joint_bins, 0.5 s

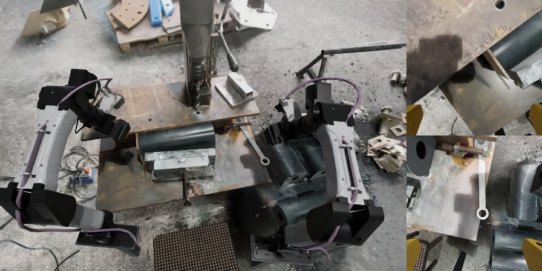R joints -2 84 91 -73 -15 -25, 326 -274 262, 41 26 -88, 46 -89 -5, 94. L joints 2 81 94 -81 7 21, 294 302 271, 37 -9 -93, -34 -94 -4, 94. Camera -141 -35 885, 57 3 -82, 8 -100 1

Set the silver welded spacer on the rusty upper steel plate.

147 140 120 144 109 106 255 108 135 121 132 127 144 255
